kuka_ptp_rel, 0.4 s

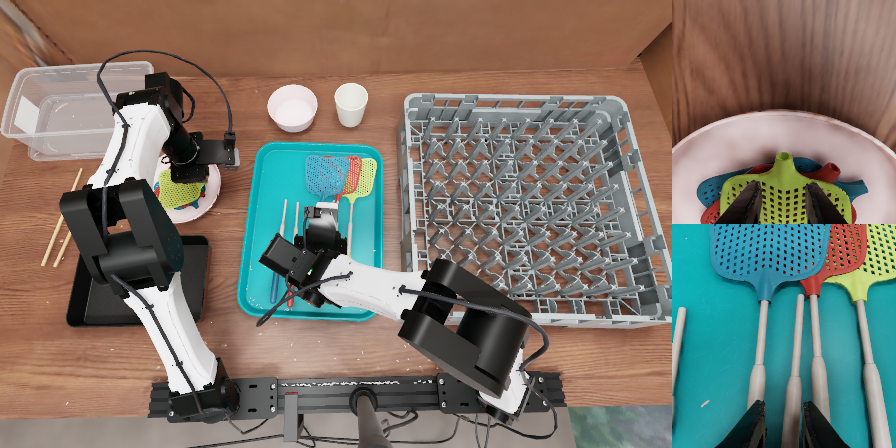R joints 59 119 69 -21 41 58, 320 56 38, 71 -10 -70, -11 -99 3, 16. L joints 9 132 111 -66 -1 91, 453 324 61, 4 0 -100, -99 -14 -4, 23. Camera 70 35 793, 33 0 -94, -2 -100 -1

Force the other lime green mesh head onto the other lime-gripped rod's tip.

R: PTP_REL {A1 0.15, A2 0.67, A3 1.26, A4 -2.84, A5 1.15, A6 3.20}
R: GRIP(14.8)
L: PTP_REL {A1 -0.05, A2 0.61, A3 -1.11, A4 1.73, A5 -0.03, A6 -0.04}
L: GRIP(21.9)
